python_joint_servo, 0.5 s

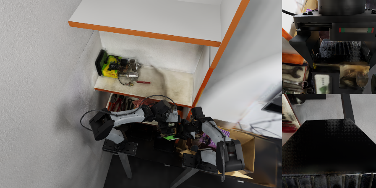R joints 20 67 30 -39 -43 113, 144 -76 -35, -8 70 -71, -100 -6 5, 72. L joints -53 71 44 -22 19 24, 158 -46 29, 13 -69 -71, -99 -13 -5, 98. Camera -318 45 1059, 53 11 -84, 21 -98 0
right.servo_j([0.351, 1.178, 0.524, -0.687, -0.749, 1.975])
right.gripper.move(0.072)
left.servo_j([-0.919, 1.235, 0.761, -0.382, 0.324, 0.421])
left.gripper.move(0.098)

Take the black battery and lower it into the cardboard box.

right.servo_j([-0.086, 1.298, 0.611, -1.024, -0.672, 1.410])
right.gripper.move(0.031)
left.servo_j([-0.711, 1.041, 0.888, -0.999, 0.306, 0.667])
